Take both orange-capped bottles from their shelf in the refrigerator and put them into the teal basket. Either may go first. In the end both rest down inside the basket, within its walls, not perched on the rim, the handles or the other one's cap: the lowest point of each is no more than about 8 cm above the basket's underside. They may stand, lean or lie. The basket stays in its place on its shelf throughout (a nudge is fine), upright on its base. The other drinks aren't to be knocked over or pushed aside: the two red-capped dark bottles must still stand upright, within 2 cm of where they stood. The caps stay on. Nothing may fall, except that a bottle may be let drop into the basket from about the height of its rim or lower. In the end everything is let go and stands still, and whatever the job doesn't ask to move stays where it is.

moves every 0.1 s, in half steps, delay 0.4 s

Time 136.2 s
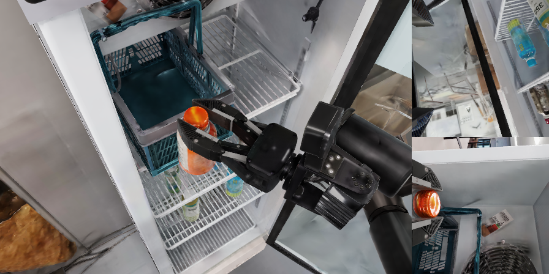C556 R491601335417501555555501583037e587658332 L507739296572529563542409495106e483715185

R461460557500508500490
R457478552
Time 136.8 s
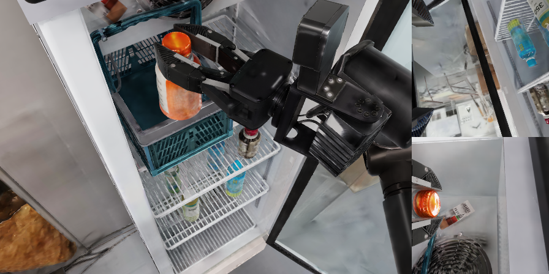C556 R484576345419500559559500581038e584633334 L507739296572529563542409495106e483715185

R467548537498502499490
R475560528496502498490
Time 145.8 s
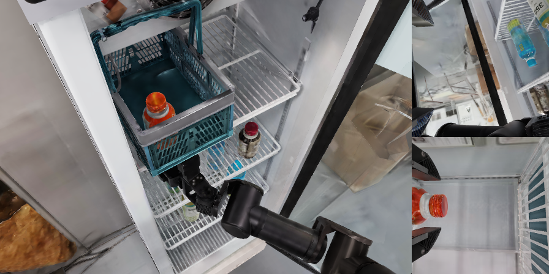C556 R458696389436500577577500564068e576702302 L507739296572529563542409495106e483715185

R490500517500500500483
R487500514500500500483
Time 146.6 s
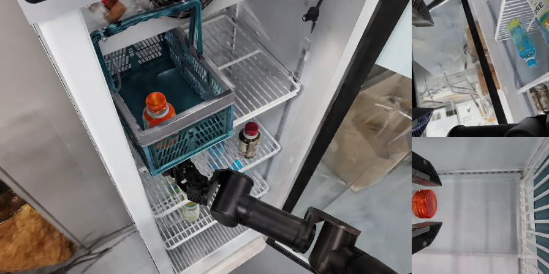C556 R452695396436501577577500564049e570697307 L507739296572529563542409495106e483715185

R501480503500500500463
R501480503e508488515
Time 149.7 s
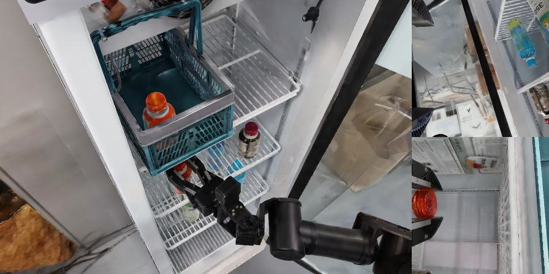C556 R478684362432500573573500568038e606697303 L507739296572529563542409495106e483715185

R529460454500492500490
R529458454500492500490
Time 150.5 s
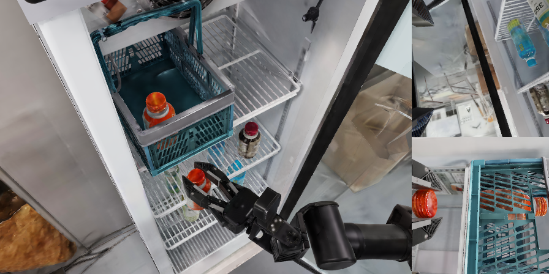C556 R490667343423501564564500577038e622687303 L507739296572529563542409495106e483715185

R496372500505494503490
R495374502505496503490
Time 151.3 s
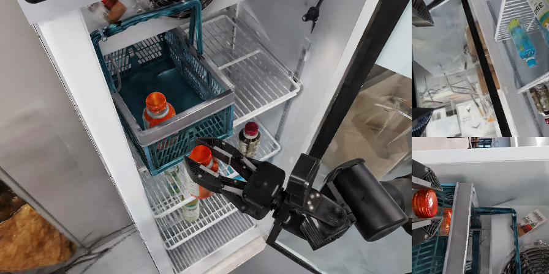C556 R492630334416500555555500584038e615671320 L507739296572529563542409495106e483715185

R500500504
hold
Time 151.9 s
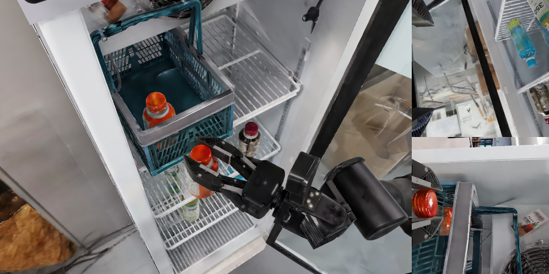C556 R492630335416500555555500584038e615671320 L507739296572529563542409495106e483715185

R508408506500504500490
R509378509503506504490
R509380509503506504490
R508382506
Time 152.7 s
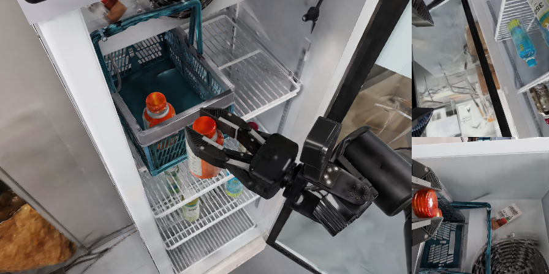C556 R493608336418501558558501582038e605656329 L507739296572529563542409495106e483715185

R499416548502510501490e495426496
R495448562500512500490
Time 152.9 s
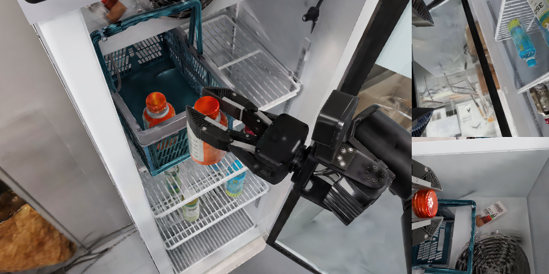C556 R494600337419501559559501581038e602649331 L507739296572529563542409495106e483715185

R490470562498510499490
R487490565498508499490
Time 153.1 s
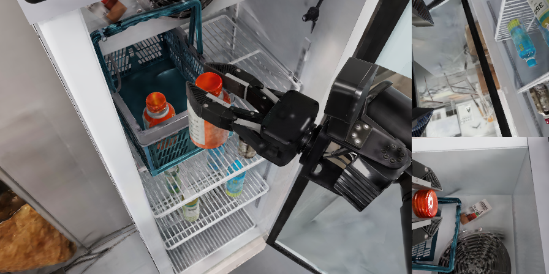C556 R495586339420500560560500580038e599638333 L507739296572529563542409495106e483715185

R488496565500508500490
R486510566498508499490
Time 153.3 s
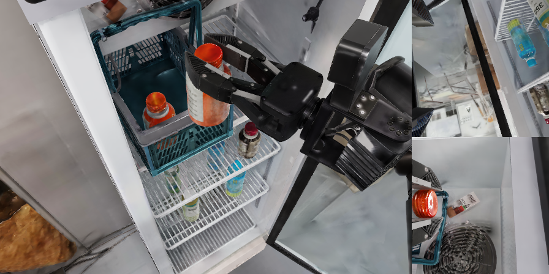C556 R495578344422499563563500578038e598632332 L507739296572529563542409495106e483715185

R484518566496508498490
R485532559497508496490
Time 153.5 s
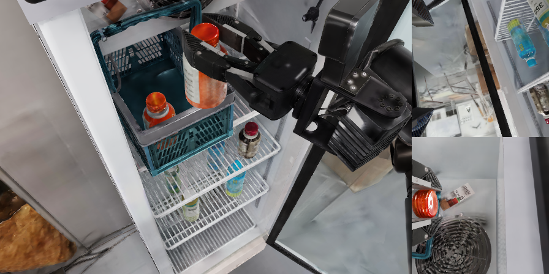C556 R494575351425499566566500575038e597630332 L507739296572529563542409495106e483715185

R487540554497508496490
R490556540497504496490
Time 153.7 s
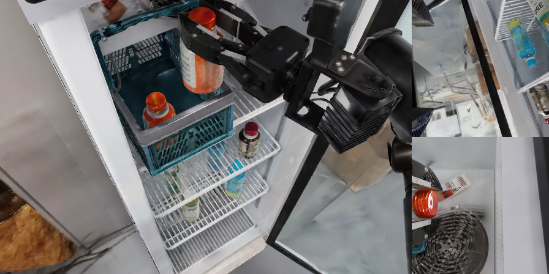C556 R493574356426499567567500574038e596630333 L507739296572529563542409495106e483715185

R492564530496502498490
R497570516
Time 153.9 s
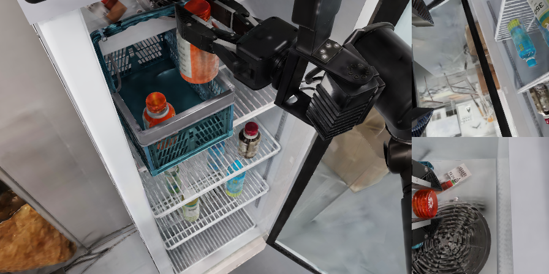C556 R491576364429499570570500571038e594631333 L507739296572529563542409495106e483715185

R497570505497502496490
R498570499
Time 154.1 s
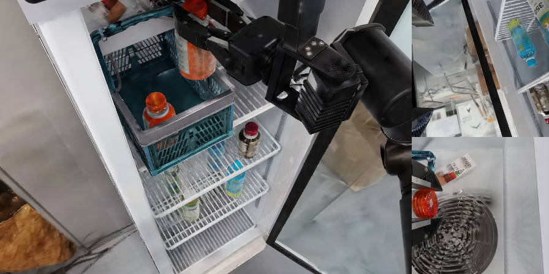C556 R490580369431500572572500569038e594633333 L507739296572529563542409495106e483715185

R499570497497500496490
R499574497
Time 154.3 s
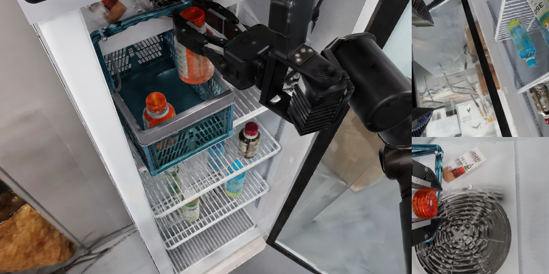C556 R490587372431501573573500569038e596637333 L507739296572529563542409495106e483715185

R501570498
R501544498
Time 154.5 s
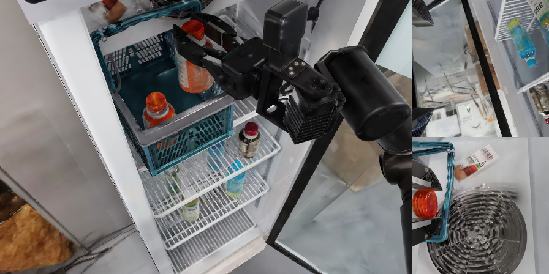C556 R490593372432503573573500568038e598641333 L507739296572529563542409495106e483715185

R499532497
R501528498
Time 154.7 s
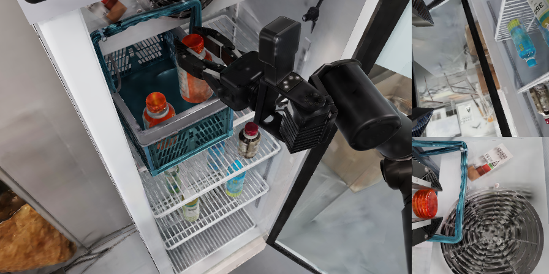C556 R490600372432504573573500568038e600645332 L507739296572529563542409495106e483715185

R499532497
R501522498
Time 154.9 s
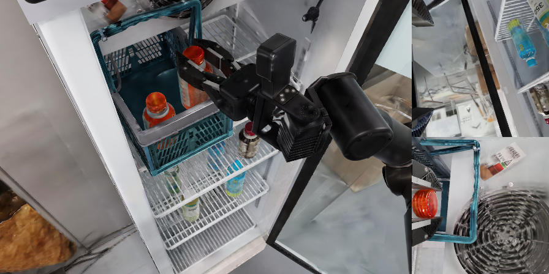C556 R490607372432504573573500568038e602648331 L507739296572529563542409495106e483715185

R501512498498498499527
R500506500498500499527
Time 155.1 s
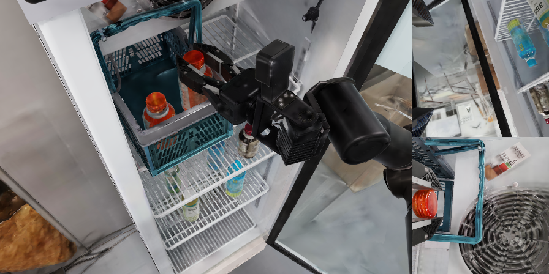C556 R490609372432504573573500568038e603650331 L507739296572529563542409495106e483715185

R500502500500500500524
R498508499498498499511
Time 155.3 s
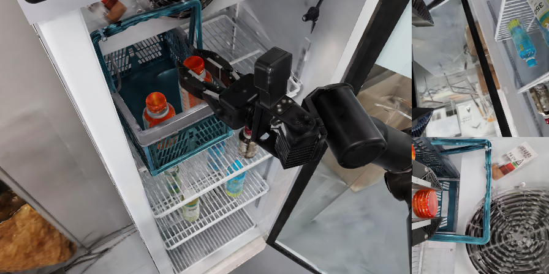C556 R490612372432504573573500568038e604651330 L507739296572529563542409495106e483715185

R513486482
R529462467
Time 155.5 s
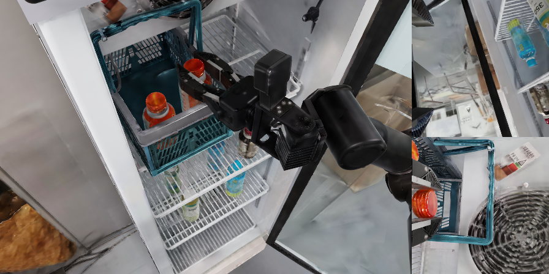C556 R490612372432505573573500568046e605652330 L507739296572529563542409495106e483715185

R523462476
R506488492
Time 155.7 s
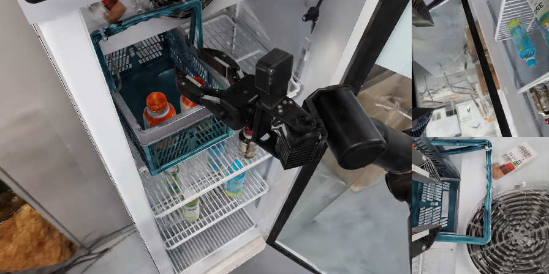C556 R490612372432504573573500568061e605651330 L507739296572529563542409495106e483715185

R498506499
R498506499
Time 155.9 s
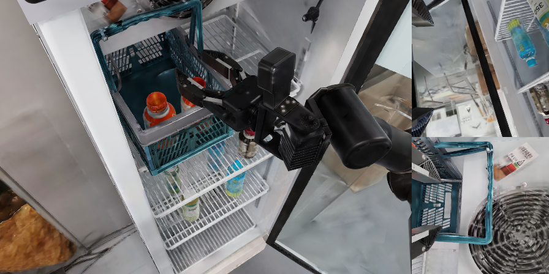C556 R492610370431506573573501569063e605650330 L507739296572529563542409495106e483715185

R498506499
R498506499
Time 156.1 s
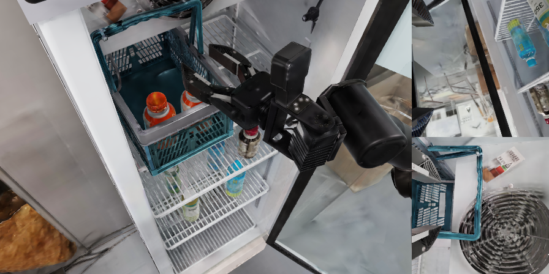C556 R494606368431504573573501569063e606648330 L507739296572529563542409495106e483715185

R498504499
hold
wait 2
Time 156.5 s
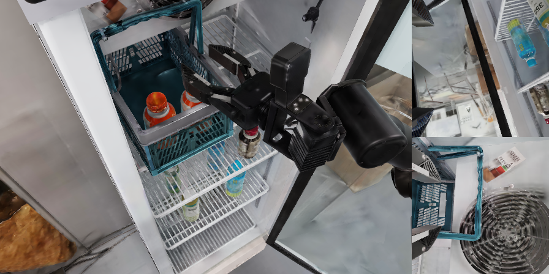C556 R493607368431505573573501569063e606648330 L507739296572529563542409495106e483715185

hold
R514468467497496496500
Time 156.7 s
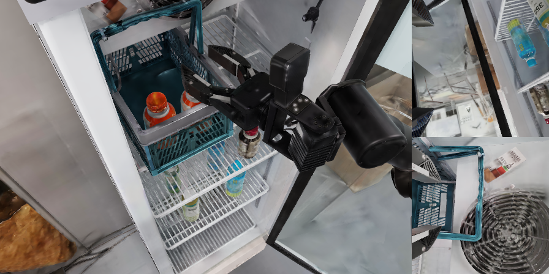C556 R493607368431505573573501569063e606648330 L507739296572529563542409495106e483715185

R527434435495490493500
R537400427496490494500
R538402430495490493500
R520436459499494497500
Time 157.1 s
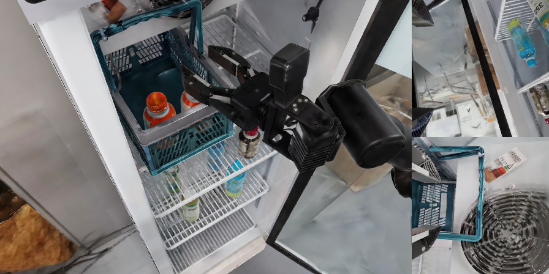C556 R493607366431507572572500569063e606647330 L507739296572529563542409495106e483715185

R507474490
hold
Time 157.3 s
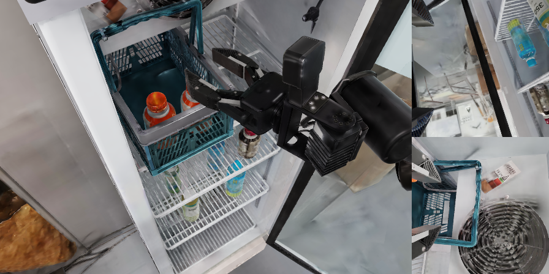C556 R496600359428511568569500572063e606641331 L507739296572529563542409495106e483715185

hold
hold
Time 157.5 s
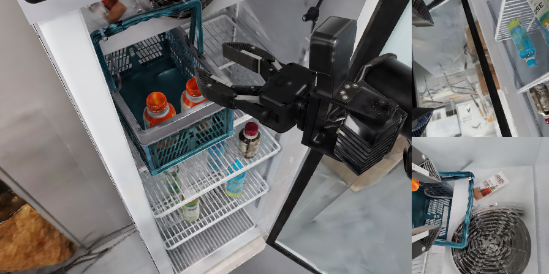C556 R500592352426514566566500575063e605634331 L507739296572529563542409495106e483715185

hold
hold
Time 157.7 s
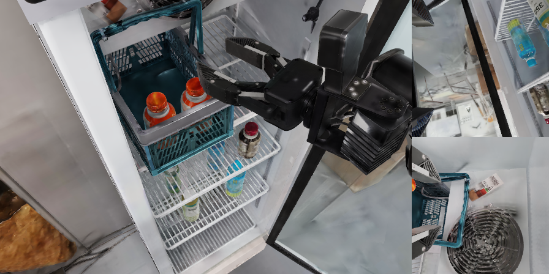C556 R500590352426514566566499575063e605633331 L507739296572529563542409495106e483715185

hold
hold
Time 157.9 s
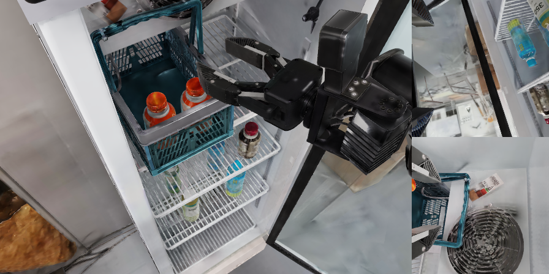C556 R500590352426514566566500575063e605633331 L507739296572529563542409495106e483715185

hold
hold
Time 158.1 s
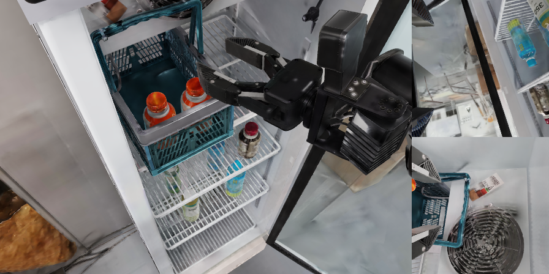C556 R500590352426514566566499575063e605633331 L507739296572529563542409495106e483715185

hold
hold
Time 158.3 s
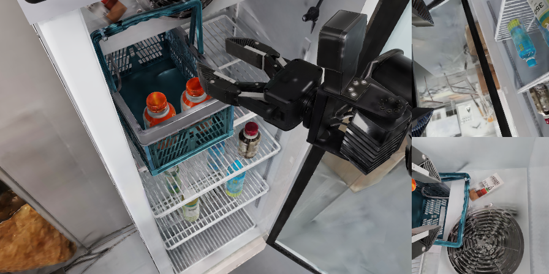C556 R500590352426514566566499575063e605633331 L507739296572529563542409495106e483715185

hold
hold
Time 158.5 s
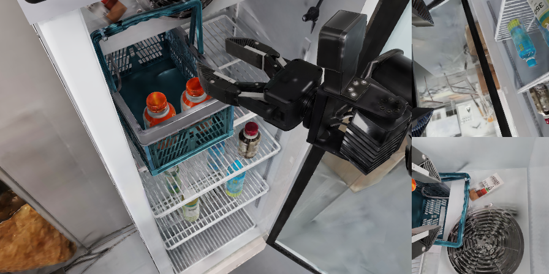C556 R500590352426514566566499575063e605633331 L507739296572529563542409495106e483715185

hold
hold
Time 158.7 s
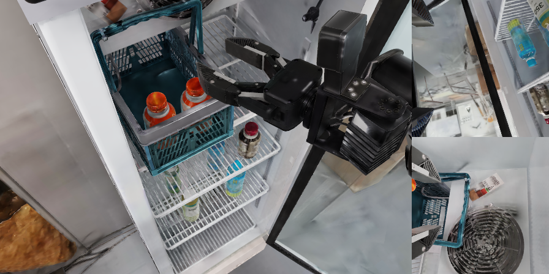C556 R500590352426514566566499575063e605633331 L507739296572529563542409495106e483715185

done
